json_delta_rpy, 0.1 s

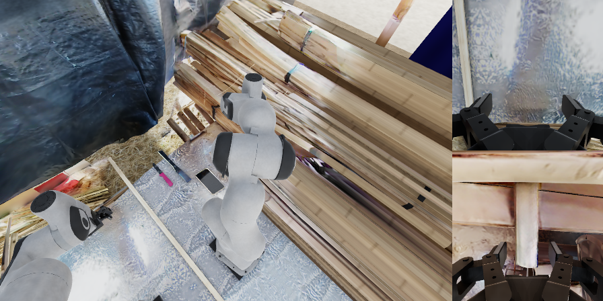R 337 -677 204, 0 0 -100, -100 -3 0, 52. L 400 137 212, 0 0 -100, 0 100 0, 85. Camera -104 -105 1156, 37 -35 -86, -69 -72 0

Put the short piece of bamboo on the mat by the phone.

{"right": {"position": {"x": 0.5, "y": -0.5, "z": -1.1}}}
